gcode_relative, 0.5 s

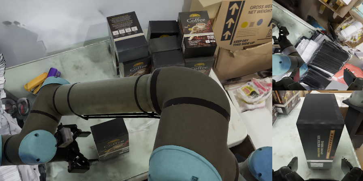R 454 -8 66, -38 -62 -69, -84 55 -3, 88. L 374 271 428, 51 0 -86, -1 100 -1, 88. Camera 137 195 1007, 30 -41 -86, -81 -59 0

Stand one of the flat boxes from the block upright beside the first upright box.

T1 G91 G1 X35.9 Y-13.6 Z39.3 A7.8 B-4.2 C-3.1 S87.4
